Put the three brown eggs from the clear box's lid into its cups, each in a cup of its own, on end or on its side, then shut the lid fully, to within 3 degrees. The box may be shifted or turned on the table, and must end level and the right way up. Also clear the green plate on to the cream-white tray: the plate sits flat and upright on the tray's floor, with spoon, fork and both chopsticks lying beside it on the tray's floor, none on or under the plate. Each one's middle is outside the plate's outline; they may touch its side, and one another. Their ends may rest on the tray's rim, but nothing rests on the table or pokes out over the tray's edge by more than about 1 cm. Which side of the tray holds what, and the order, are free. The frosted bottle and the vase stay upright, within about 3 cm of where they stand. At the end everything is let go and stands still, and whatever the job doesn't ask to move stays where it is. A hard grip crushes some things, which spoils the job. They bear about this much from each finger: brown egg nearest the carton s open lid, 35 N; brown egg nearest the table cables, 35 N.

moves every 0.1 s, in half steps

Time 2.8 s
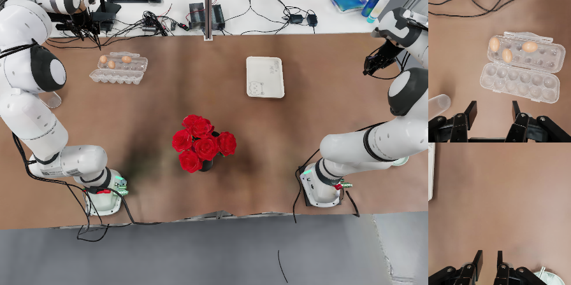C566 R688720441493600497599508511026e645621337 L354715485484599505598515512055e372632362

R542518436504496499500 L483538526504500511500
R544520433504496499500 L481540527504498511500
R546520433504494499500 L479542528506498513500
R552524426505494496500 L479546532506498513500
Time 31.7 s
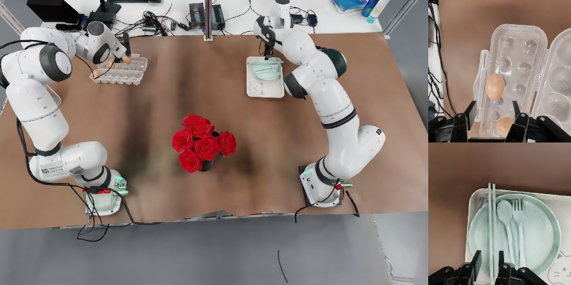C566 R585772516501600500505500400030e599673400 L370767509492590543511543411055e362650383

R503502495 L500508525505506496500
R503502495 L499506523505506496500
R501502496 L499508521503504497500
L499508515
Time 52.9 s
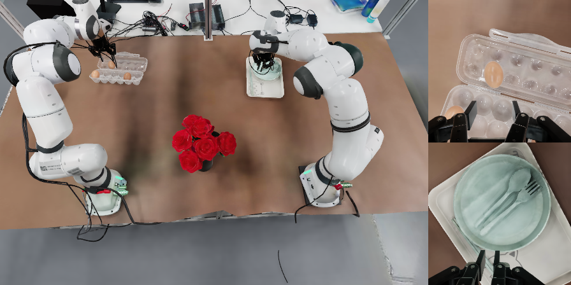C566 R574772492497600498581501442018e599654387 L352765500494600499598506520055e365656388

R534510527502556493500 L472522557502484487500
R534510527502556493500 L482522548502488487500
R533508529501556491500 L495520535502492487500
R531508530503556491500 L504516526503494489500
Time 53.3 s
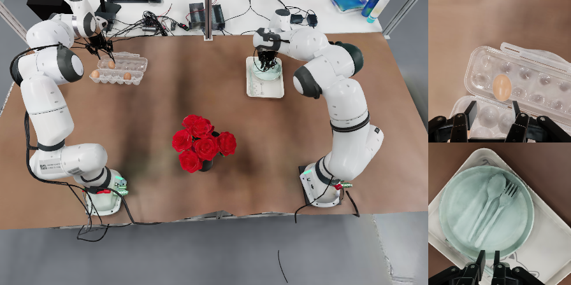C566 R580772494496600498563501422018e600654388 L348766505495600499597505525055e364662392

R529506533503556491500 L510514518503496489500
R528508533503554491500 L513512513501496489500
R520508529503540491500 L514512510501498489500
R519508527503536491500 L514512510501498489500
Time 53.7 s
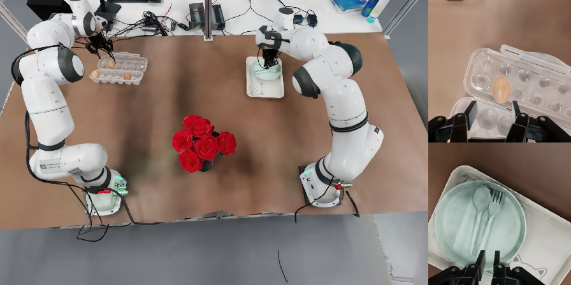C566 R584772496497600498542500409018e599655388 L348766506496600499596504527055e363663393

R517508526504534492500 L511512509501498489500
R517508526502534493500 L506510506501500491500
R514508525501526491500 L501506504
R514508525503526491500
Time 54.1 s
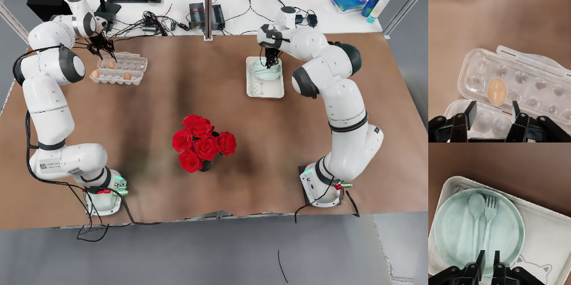C566 R586772497497600498529499404018e599656389 L349768507499600499596501528055e363665393

R515508527503528491500
R517508526503530491500 L502496499
R516508524503524491500 L504496499
R511508522504516492500 L504498499
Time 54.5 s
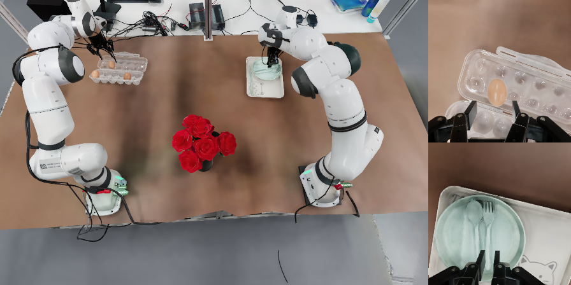C566 R588771499497600498518499402018e599657390 L349768508500600500596500527055e362665393

R506508519504510492500
R503508516504508492500
R503508516504506492500
R503508516504506492500
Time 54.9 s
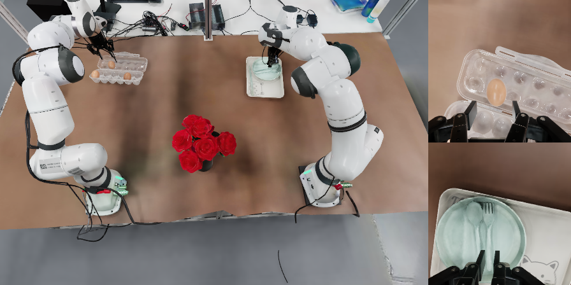C566 R588772499497600499516499401018e599657390 L349768508500600500596500527055e362665393

R502508514502504493500
R499506511502502493500
R500504506
hold
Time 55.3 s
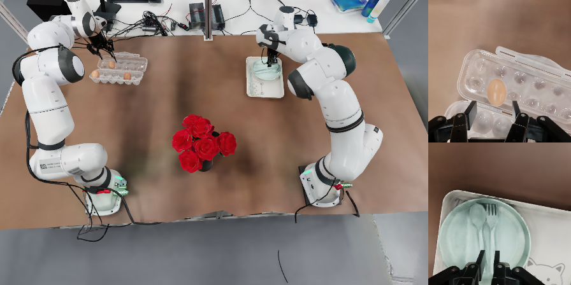C566 R588773501501600500514500401018e597660390 L349768508500600500596500527055e362665393

hold
R504496499
R503496497
R501496497
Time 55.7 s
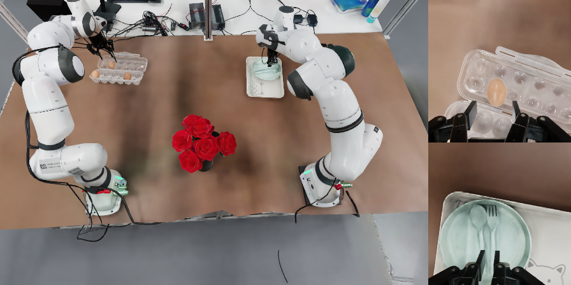C566 R588773501501600500514500401018e596660390 L349768508500600500596500527055e362665393

R499498496
R499498496
hold
hold
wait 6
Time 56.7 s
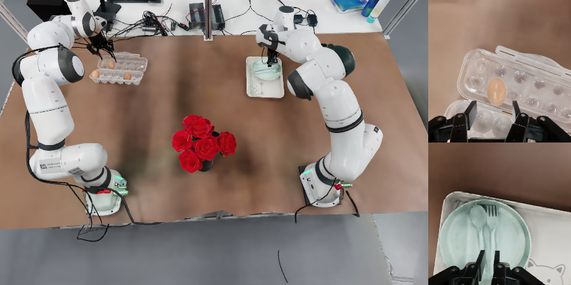C566 R588773501501600500514500401018e596660390 L349768507500600500596500527055e362664393

hold
hold
hold
hold
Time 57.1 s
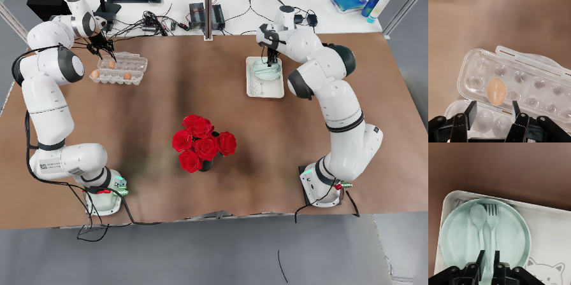C566 R588772501500600500514500401018e597660390 L349768507500600500596500527055e362664393

hold
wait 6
R505512503 L500516500
R509524503 L500530500501498502500
R514542506500498500500 L499552498501496502500
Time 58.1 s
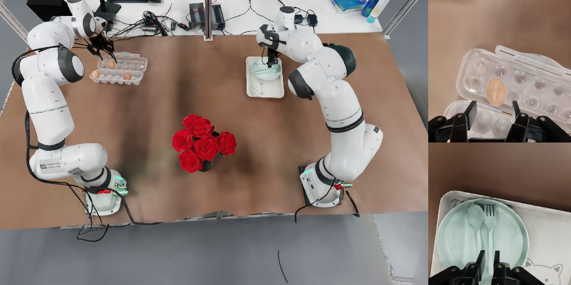C566 R589774500500600499515499401018e597660390 L349769507501600500596499527055e362665393

R518554511 L499566498499494503500
R516552518 L496562501499492503500
R513550521 L496560506499492503500
R507548521 L495552510501494502500
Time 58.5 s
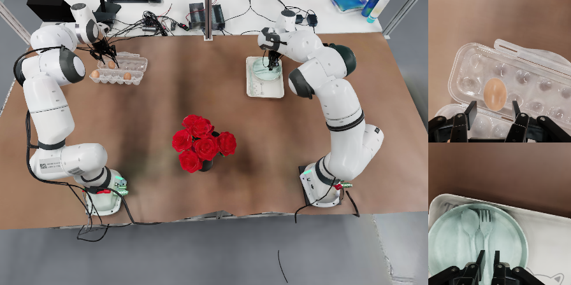C566 R591778499500600497516497401018e598661392 L350777506501600499596499528055e362667394

R503544522 L495544510
R499540521 L495538510
R499538521 L495532510
R499536523 L495530510
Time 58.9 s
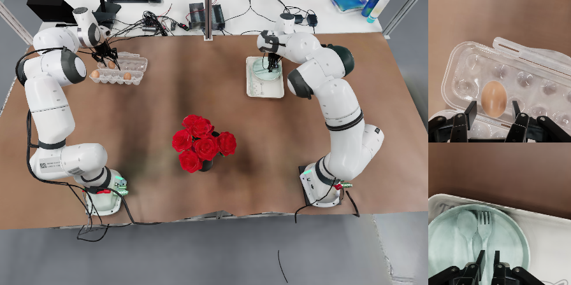C566 R591782499500600497516497401018e598662393 L350782506501600500596499528055e362669395

R499534523 L493530511
R499536523 L493530511
R499534523 L493530511
R499530523 L493524511
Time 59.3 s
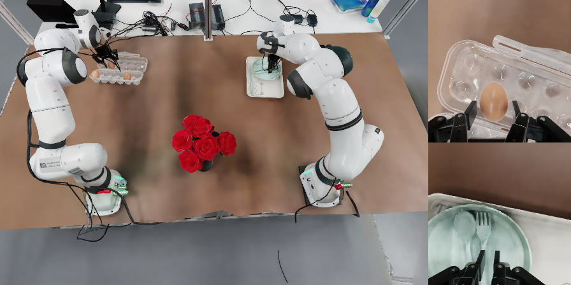C566 R591784499500600497516497401018e597663393 L350784506501600500596499528055e362670396

R499526523 L493520511
R499522523 L493514511
R497520524 L494512513
R499518523 L495512512
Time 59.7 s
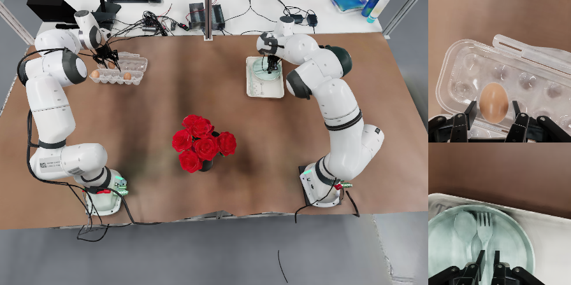C566 R591785500500600498515499401018e597665394 L350785505501600500596499528055e362670396

R500514519 L495512512
R500510513 L495510512
R501508508 L495508512
R500502506 L497504511
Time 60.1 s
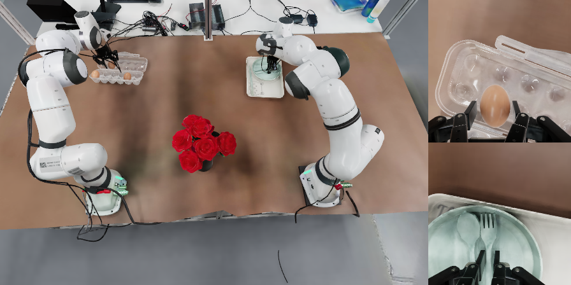C566 R591788501500600499515499401018e597667395 L349786506501600500595499530055e362671396

R501496504 L499500509
R501494502 L501498504
R502494499
R501496497 L499498496
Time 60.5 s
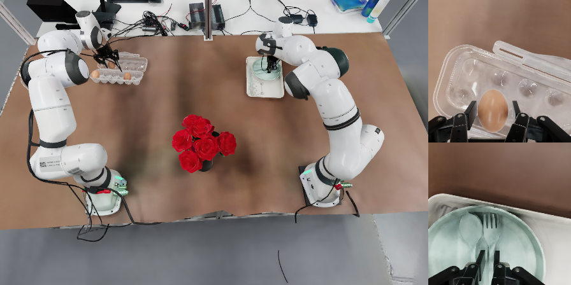C566 R591787502500600500515500401018e596667395 L349786508500600501595500530055e362673397

R501498496 L498498494
R500498494 L496498495
R500498494 L498498494
R500498494 L498498494
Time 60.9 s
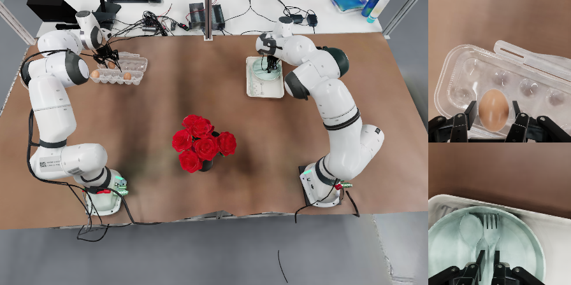C566 R591787502500600500515500401018e596667395 L349786507500600500595500530055e362673397

R500498494 L499498496
R500498494
R500498494
R500498494
R500498494
R500498494
R501498496
R499498496
R499498496
R499498496500498500482 L501498497500500500487
R499498498500498500482 L501498497500500500487
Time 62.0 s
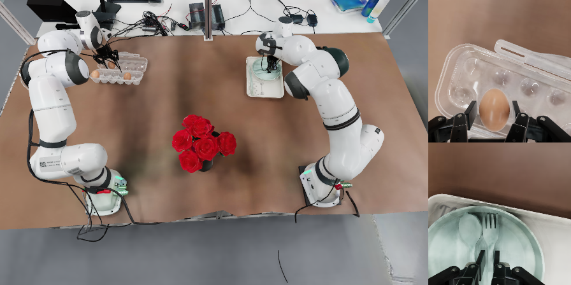C566 R591787502500600499515499401013e596667395 L349787507500600500595500530049e362673397

R499498498500498500482 L501498497500500500487
R501498497500500500493
R502498499500500500493
R502498499500500500493
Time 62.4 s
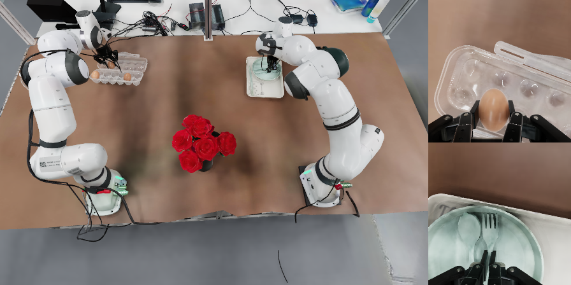C566 R591787502500600499515499401007e596667395 L349786507500600500595500530043e362672397

R500498500
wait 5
R500484500 L501490497
R500466500 L501480497
R500440487 L501458497
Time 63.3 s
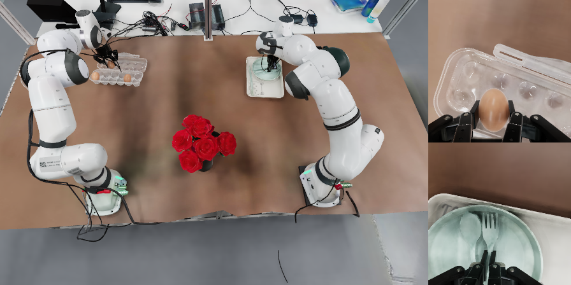C566 R591785502500600500515500401007e596665394 L349785507500600500595500530043e362672397

R501420477500502500493 L501442497
R501434445499506498493 L502434493
R501456418499512498493 L505436488
R502478401499516496493 L505442484499502498500
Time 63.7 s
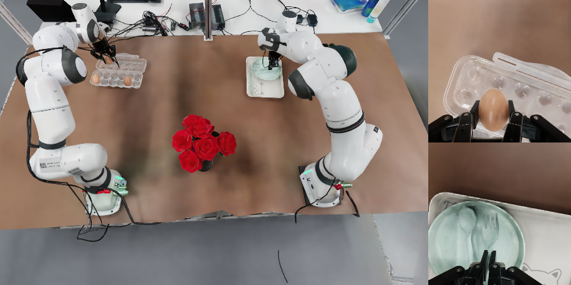C566 R590776496498600499513499401007e597657388 L349776507499600500595501530043e363667395

R502492394501518496493 L510454472499510498500
R502498396503518495493 L512464465499518498500
R505496399503518495493 L513470456499524498500
R507494430505514496493 L510480465499520498500
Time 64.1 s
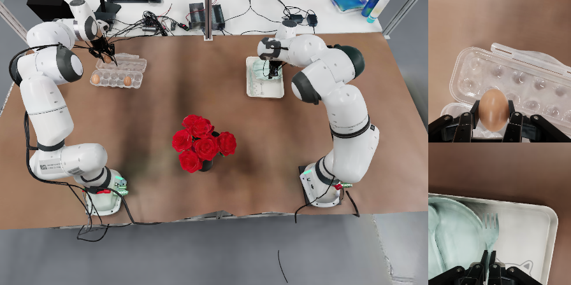C566 R589777480499600498506498400007e596649378 L351770502499600499597501524043e363660391

R506490435505514496493 L510482461501522497500
R506490433505514496493 L511484456504526499500
R506488435505514496493 L511488455504528499500
R502504447506512498493 L515488443504528499500
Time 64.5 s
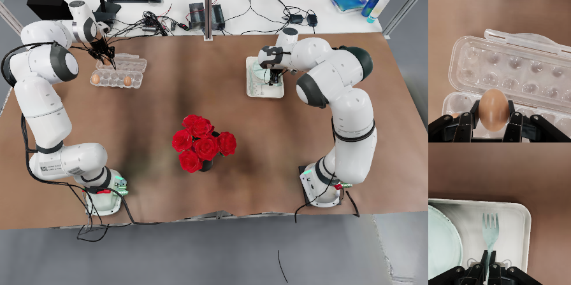C566 R589778468499600497500497400007e597644372 L353768496499600498599501514043e364654387

R502514466506510498493 L515488436504526499500
R503520482506508498493 L516490438504524499500
R503522501506508498493 L513492443504522499500
R498522513506506500493 L511494455506518498500
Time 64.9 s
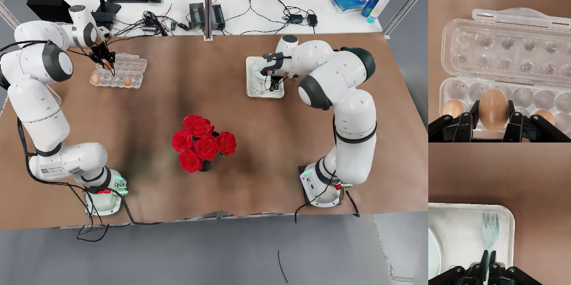C566 R590781461501600496499496400007e597642370 L356767487499600497600501504043e364647381

R494518521506506500493 L507496464506516498500
R494518527509506501493 L504496473506514498500
R497516530508506499493 L501496483506512498500
R500520532508506499493 L499496490506510498500
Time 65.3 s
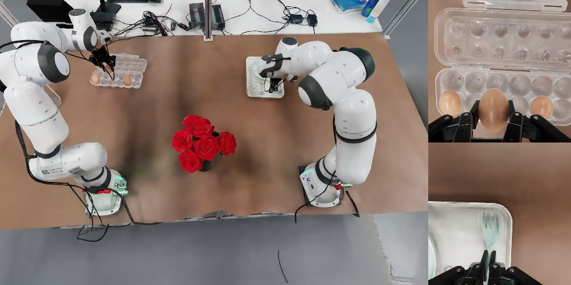C566 R589783460500600497498497400007e597642370 L358767481499600498600501499043e365644377

R500524532506504500493 L498496492506510498500
R500528532506504500493 L498496494506510498500
R502530533506504498493 L498496494506510498500
R503524535508502498493 L497496499506508498500
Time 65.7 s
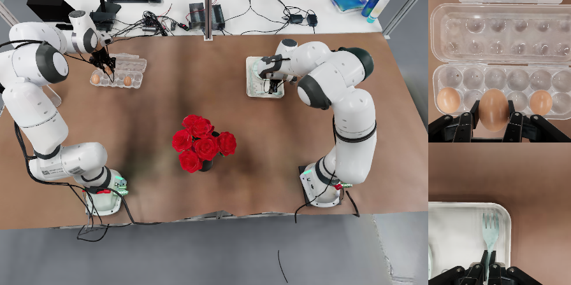C566 R589785460499600497497497400007e596643371 L358767479499600498600501496043e365642376

R501518535508502498493 L495496504506506498500
R499514536508502498493 L494496508506506498500
R498510534506502500493 L493496511506506498500
R499510536506502500493 L495496510
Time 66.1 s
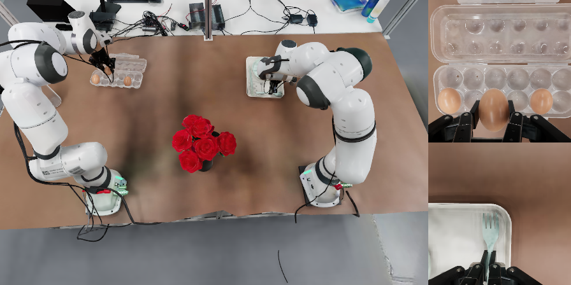C566 R589786460500600497497497400007e596644371 L358766479499600499600501494043e365642375

R499510536506502500493 L497498505
R498508532
R498508526
R497506516 L504500501
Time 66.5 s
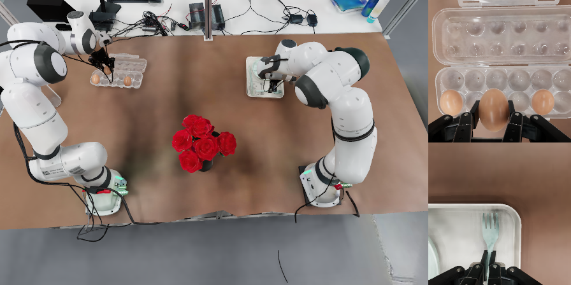C566 R589787464500600499496499400007e595645373 L357766480499600500600501493043e364642375

R498502507
hold
R499496498
R499496496
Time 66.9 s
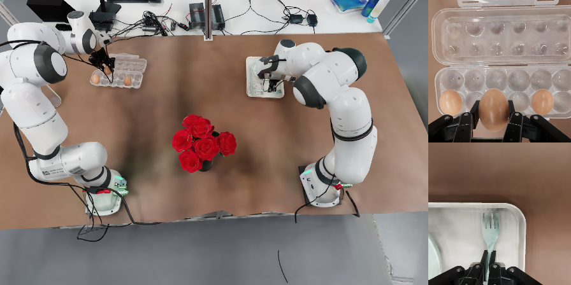C566 R589788465500600500496500400007e594646373 L357766480500600500600500493043e365642375

R499496496
R499496496
R499496496
R499496496
R499496496
R499496496
R499496496
R499496496
R499496496
R499496496
R501496496
R501496496
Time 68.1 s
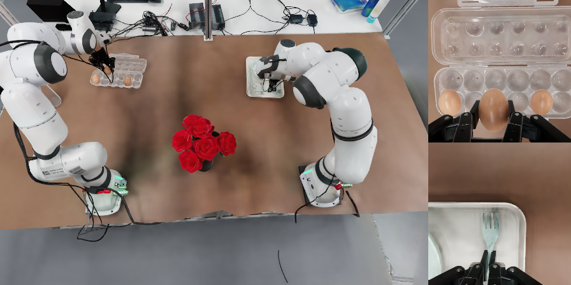C566 R589787465500600500496500400007e594646373 L358766480500600500600500494043e365642375

R501498496
R503498495
R503500495
R503500495
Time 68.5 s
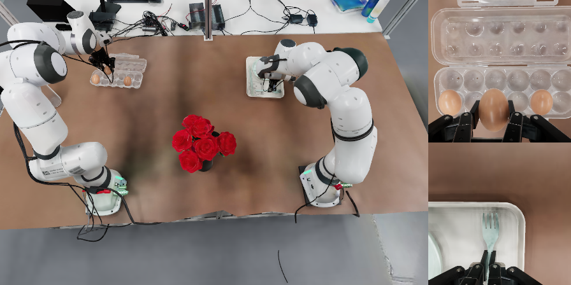C566 R589787465500600500496500400007e595646373 L358766480500600500600500494043e365642375

hold
hold
hold
hold
hold
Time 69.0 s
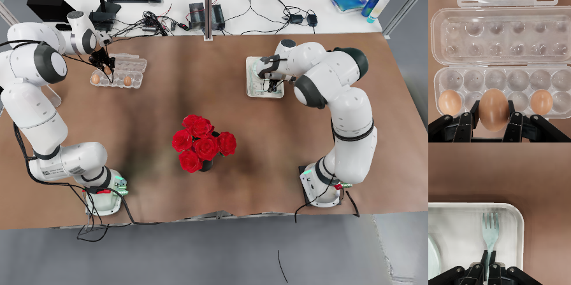C566 R589787464500600500496500400007e595646373 L358766480500600500600500493043e365641375

R500500500499500498516 L499508496506500500500
R500500500499500498516 L498514492515500500500
R500500500499500498516 L497524484525500498500
R501500502499500498506 L496530474531500498500
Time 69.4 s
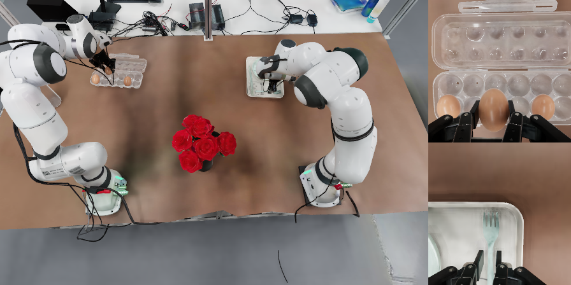C566 R589787464500600500496500400023e595645373 L358769481500600509600500493043e364641374

R503482501 L495532464533500498500
R503464501 L495530459535500497500
R500440515499498498500 L497526463528500497500
R500422527500496500500 L500522468523500499500
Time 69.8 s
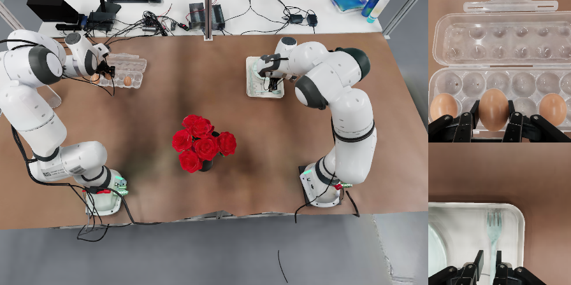C566 R589783466500600500498500400023e596644372 L356774477501597525600501494043e363639371

R499428530 L506514479514500498500
R498446553498494501500 L511512488510502497500
R499470574497490499500 L511510494
R499486595497486497500 L510514497
